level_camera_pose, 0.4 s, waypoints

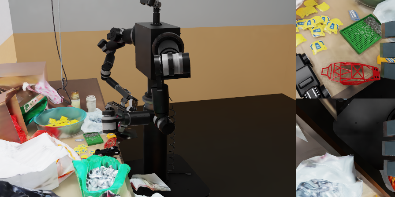R -182 867 2098, -55 82 -17, -29 1 96, 73, tips -111 -55 138, -129 -137 138, -105 -157 138, -80 -176 131. L -188 792 1653, -36 91 -22, -52 1 86, 70, tips -112 56 137, -126 134 137, -102 155 137, -78 174 129. Base. Head 0 68. Camera 911, 0 34 94, 100 0 0
R455717774445582483471501596073t500500500i500500500m500500500r500500500 L453698663464591478448501586070t500500500i500500500m500500500r500500500 B500500500 E500500

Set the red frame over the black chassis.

R455717774445582483471501596072i500499500 L453698663464591478448501586069 B517491494
